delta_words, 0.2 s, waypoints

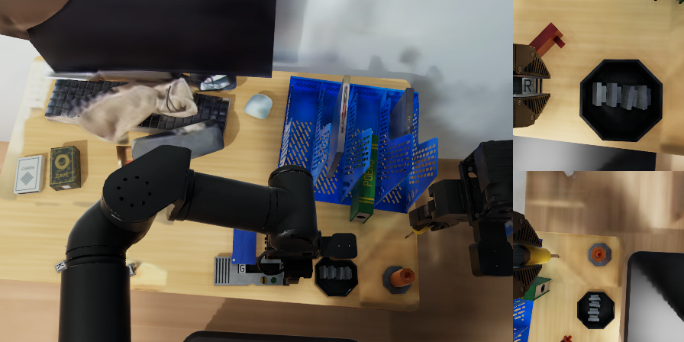R 317 832 195, 0 100 0, -100 0 0, 22. L 77 1046 141, -1 100 -1, 0 -1 -100, 19. Camera 1071, 0 94 34, 100 0 0

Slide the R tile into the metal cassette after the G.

R right 1 down 1 away 1 close 22 L tipaway 1 cw 1 open 5
